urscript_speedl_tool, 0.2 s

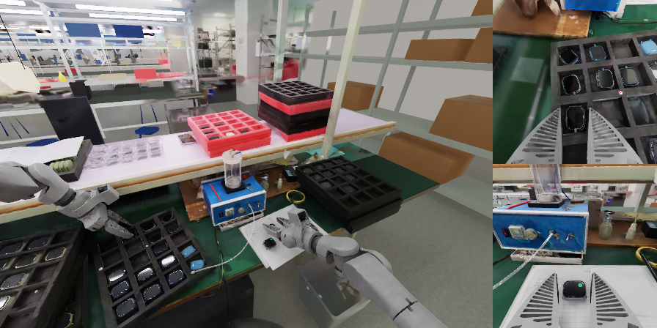R 109 624 580, -45 46 76, 86 0 51, 61. L -455 609 531, 34 90 28, 56 5 -83, 45. Base. Camera 671, 0 51 86, 100 0 0

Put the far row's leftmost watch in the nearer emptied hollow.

speedl(in_tool([0.089, 0.005, -0.098, -0.01, 0.00, 0.01]), a=5) # right
rq_move(122) # right
speedl(in_tool([0.000, 0.000, 0.000, 0.00, 0.00, 0.00]), a=5) # left
rq_move(157) # left
set_base([0.000, 0.000, 0.00])
